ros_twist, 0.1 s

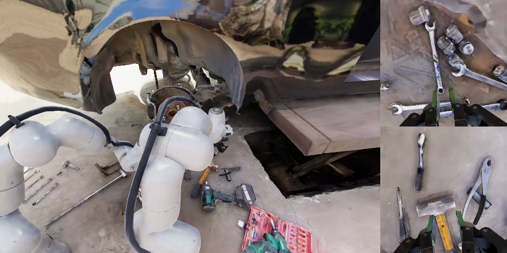R 547 -517 169, 13 -10 -99, -57 -82 1, 38. L 393 -123 35, -1 0 -100, -69 -72 1, 20. Camera -244 -368 980, 79 2 -61, 2 -100 0

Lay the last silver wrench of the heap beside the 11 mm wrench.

right_twist: {linear: {x: 0.000, y: 0.000, z: 0.000}, angular: {x: 0.00, y: 0.00, z: 0.00}}
right_gripper: {position: 0.038}
left_twist: {linear: {x: 0.003, y: -0.002, z: -0.069}, angular: {x: 0.00, y: 0.00, z: 0.00}}
left_gripper: {position: 0.020}
